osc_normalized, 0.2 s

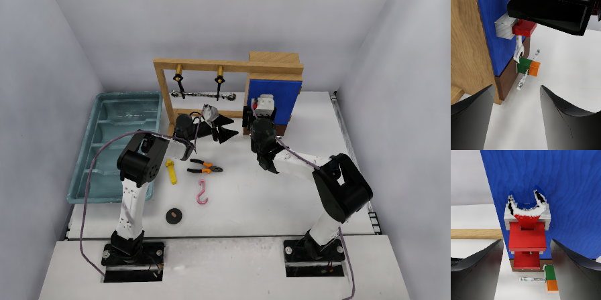R 453 -128 215, 100 -6 -5, -6 -100 0, 58. L 442 -42 141, 28 -96 8, -96 -28 2, 56. Camera -167 10 942, 53 -2 -85, -2 -100 1

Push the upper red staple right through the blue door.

[0.010, -0.003, 0.091, 0.004, 0.011, 0.004, -0.26, 0.000, 0.000, 0.000, 0.000, 0.000, 0.000, -0.24]
